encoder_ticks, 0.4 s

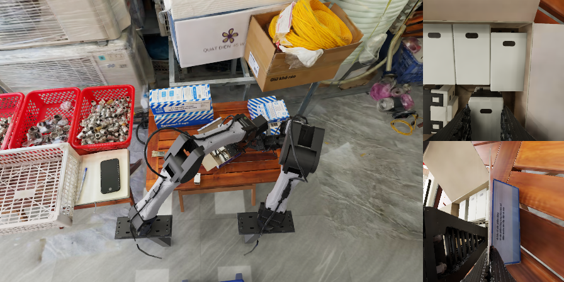R joints -20 110 58 -50 -61 -40, 311 -184 65, 21 85 -48, 34 -52 -78, 1. L joints -56 136 115 -69 -13 -88, 299 -127 41, 20 12 -97, 54 -84 0, 22. Camera -166 -27 983, 48 -1 -88, -3 -100 -1
1818,3297,2708,1482,1351,1590,1,1416,3594,3362,1268,1895,1046,22

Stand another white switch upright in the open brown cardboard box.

1818,3297,2708,1482,1351,1590,0,1416,3597,3355,1276,1896,1045,15
